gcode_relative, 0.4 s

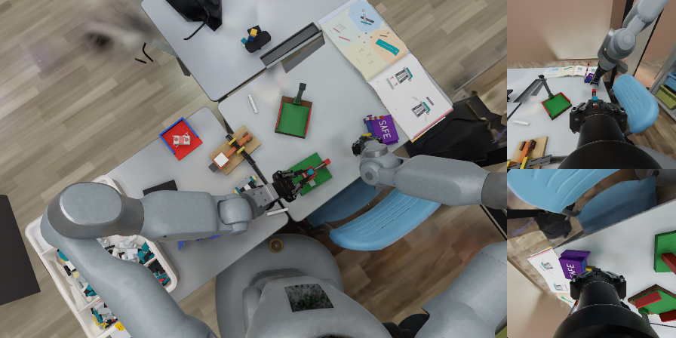R 494 -305 26, 47 -17 -87, -11 96 -25, 0. L 376 -88 149, 35 -76 -54, -91 -42 1, 16. Camera 257 85 1165, 14 -2 -99, -10 -100 0

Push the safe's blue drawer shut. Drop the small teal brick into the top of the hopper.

T2 G91 G1 X1.3 Y-2.4 Z-0.3 A0.0 B0.0 C0.0 S0.0
